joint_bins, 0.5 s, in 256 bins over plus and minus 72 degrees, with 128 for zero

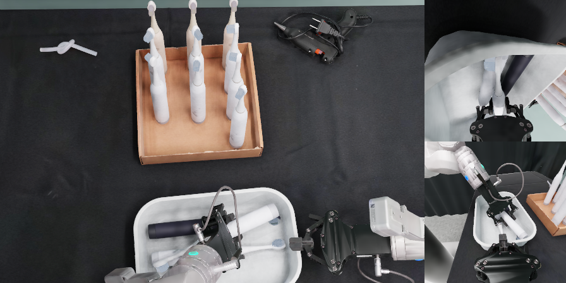R joints 26 50 -49 -77 39 -16 64, 368 -120 76, 3 96 -29, 100 -4 -1, 0. L joints -6 6 39 -105 -120 -52 52, 401 -24 37, 53 -30 -79, 83 36 42, 27. Camera 171 7 978, 37 0 -93, -1 -100 0

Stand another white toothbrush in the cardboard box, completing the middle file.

128 128 128 128 128 128 128 0 129 128 127 128 127 129 127 38
